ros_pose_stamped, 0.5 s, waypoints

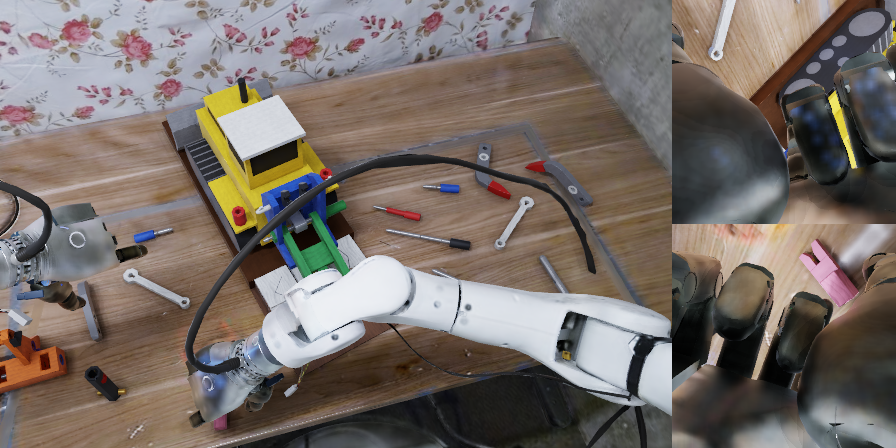R 345 164 49, -13 1 -99, -16 -99 1, 33, tips 51 -132 244, 52 -176 243, 48 -134 149, 70 -130 139, 78 -143 115. L 532 294 198, 36 7 -93, 52 -85 13, 83, tips -37 112 243, -39 207 243, -7 147 143, 14 148 139, 24 161 123. Camera 64 92 893, 54 -16 -83, -29 -96 0
right_pose: {position: {x: 0.3448, y: 0.1636, z: 0.0491}, orientation: {x: -0.995, y: 0.078, z: 0.066, w: 0.001}}
right_gripper: {position: 0.0330}
right_thumb: {thumb_x: 0.0505, thumb_y: -0.1321, thumb_z: 0.2436}
right_index: {index_x: 0.0522, index_y: -0.1760, index_z: 0.2428}
right_middle: {middle_x: 0.0483, middle_y: -0.1340, middle_z: 0.1491}
right_ring: {ring_x: 0.0702, ring_y: -0.1301, ring_z: 0.1390}
right_little: {little_x: 0.0783, little_y: -0.1429, little_z: 0.1154}
left_pose: {position: {x: 0.5321, y: 0.2941, z: 0.1980}, orientation: {x: 0.943, y: 0.277, z: 0.187, w: 0.016}}
left_gripper: {position: 0.0826}
left_thumb: {thumb_x: -0.0369, thumb_y: 0.1117, thumb_z: 0.2431}
left_index: {index_x: -0.0387, index_y: 0.2074, index_z: 0.2432}
left_middle: {middle_x: -0.0068, middle_y: 0.1475, middle_z: 0.1427}
left_ring: {ring_x: 0.0138, ring_y: 0.1482, ring_z: 0.1391}
left_little: {little_x: 0.0242, little_y: 0.1612, little_z: 0.1227}

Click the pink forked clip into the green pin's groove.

right_pose: {position: {x: 0.3528, y: 0.1886, z: 0.0222}, orientation: {x: -0.994, y: 0.078, z: 0.070, w: 0.005}}
right_gripper: {position: 0.0354}
right_thumb: {thumb_x: 0.0507, thumb_y: -0.1327, thumb_z: 0.2434}
right_index: {index_x: 0.0523, index_y: -0.1752, index_z: 0.2426}
left_pose: {position: {x: 0.5321, y: 0.2942, z: 0.1979}, orientation: {x: 0.942, y: 0.277, z: 0.187, w: 0.016}}
left_gripper: {position: 0.0850}
left_thumb: {thumb_x: -0.0368, thumb_y: 0.1121, thumb_z: 0.2432}
left_index: {index_x: -0.0385, index_y: 0.2067, index_z: 0.2432}
